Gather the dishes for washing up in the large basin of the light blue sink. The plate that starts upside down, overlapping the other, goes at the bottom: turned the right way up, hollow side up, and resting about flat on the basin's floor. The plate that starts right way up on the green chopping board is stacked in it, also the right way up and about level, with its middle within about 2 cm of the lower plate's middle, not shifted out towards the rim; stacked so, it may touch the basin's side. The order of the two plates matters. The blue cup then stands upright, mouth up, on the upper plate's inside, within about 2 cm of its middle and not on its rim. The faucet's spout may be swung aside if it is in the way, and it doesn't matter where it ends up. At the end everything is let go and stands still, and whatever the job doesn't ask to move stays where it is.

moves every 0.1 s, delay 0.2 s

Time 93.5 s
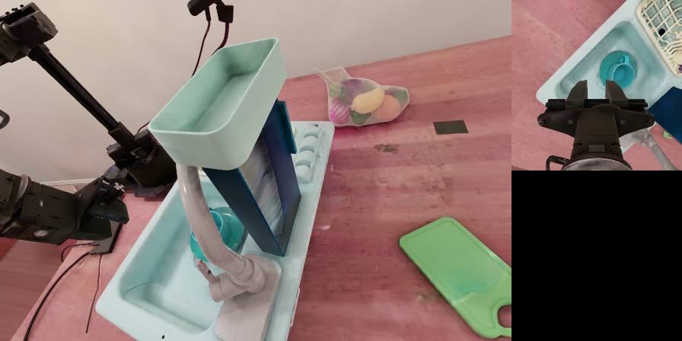C545 R440549286512597523587479544026

hold
hold
hold
hold
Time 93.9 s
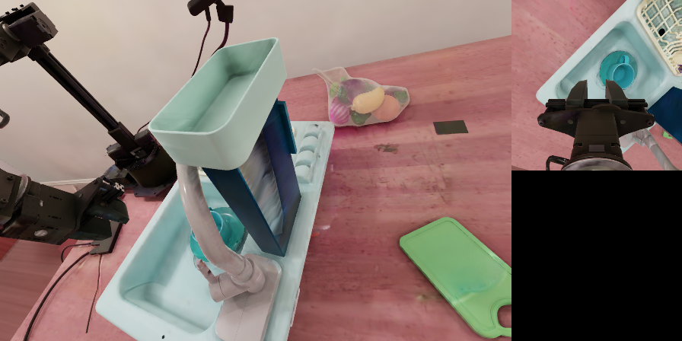C545 R440549286512597523587479544026

done
